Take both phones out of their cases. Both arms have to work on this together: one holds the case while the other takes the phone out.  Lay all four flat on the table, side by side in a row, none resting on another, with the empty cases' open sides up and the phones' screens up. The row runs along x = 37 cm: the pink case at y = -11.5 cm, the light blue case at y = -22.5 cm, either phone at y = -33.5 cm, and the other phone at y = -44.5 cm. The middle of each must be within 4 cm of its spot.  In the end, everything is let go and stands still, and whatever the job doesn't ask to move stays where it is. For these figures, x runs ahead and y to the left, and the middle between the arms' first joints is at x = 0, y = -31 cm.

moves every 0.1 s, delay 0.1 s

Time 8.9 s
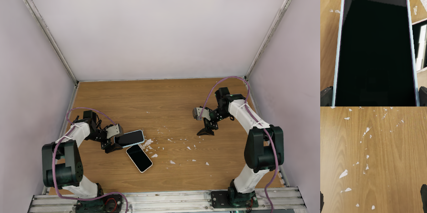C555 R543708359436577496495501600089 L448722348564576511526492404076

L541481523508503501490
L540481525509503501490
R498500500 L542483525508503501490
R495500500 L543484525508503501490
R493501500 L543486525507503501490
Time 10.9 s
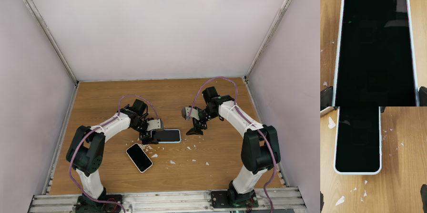C555 R529707359435575496493499600089 L493721354563578495503491400076

R501509498498502497500 L513483520509500497490
R502509499498502497500 L511482520509500497490
R503509499499502497500 L509482520509500497490
R503509499499502497500 L508482519509500497490
R504509499499501497500 L507483517509500497490
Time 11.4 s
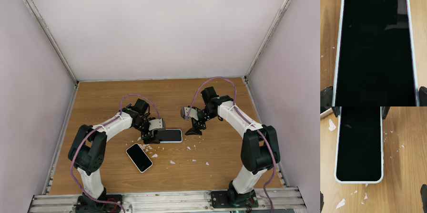C555 R528707359434575496494500600089 L495721355563578495502491400076

R503509498498501497500 L507483517509500497490
R503508497498501498500 L506484515508500498490
R502507497 L505488512507500498490
R501505497 L503493507505500499490
L501497503
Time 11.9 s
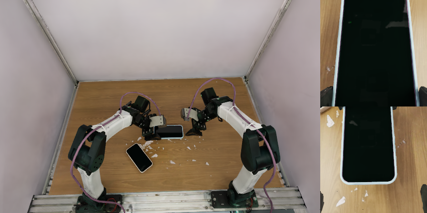C555 R529709359436577496495501600089 L496717359564577500503497400076

L500498500
L500498499
L500498498
L500498498
L500498498
L499498499
L499498499
L499498499
L499498499
hold
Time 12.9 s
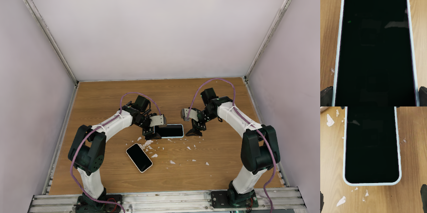C555 R529709359436577496495501600089 L497717360564577501502499400076

hold
L499502499
L499502499
L499502499
R497502500 L499503499
R494504500 L499502499
R486508500 L499502499
R480512500500501502500 L499502499
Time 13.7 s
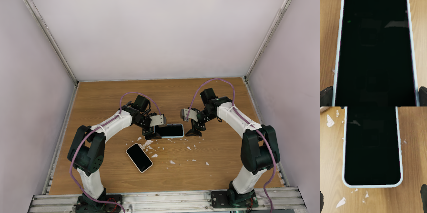C555 R528710358436577496495501600089 L497716360564577501502500400076

R478514501 L499502499
R480513503500502502500 L500502498
R485509506501503502500 L500502498
R490506507501503502500 L500502498
R494507506 L499502499
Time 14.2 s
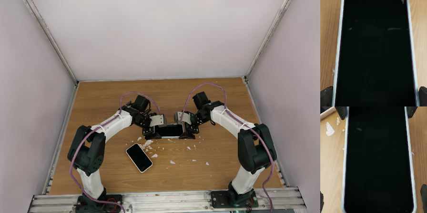C555 R521714357435576495494502600089 L497716360564577501502500400076

R496506505 L499502499
R497507504 L499502499
R498507503
R498507503
R499507503
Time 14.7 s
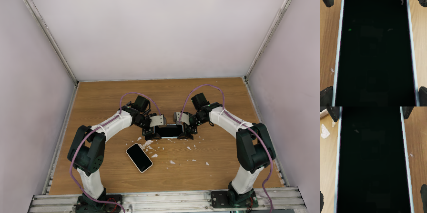C555 R519716358434575496496501600089 L497717359564577501502499400076

R499507502
R499507502
R499507502
R499506502
R499505502
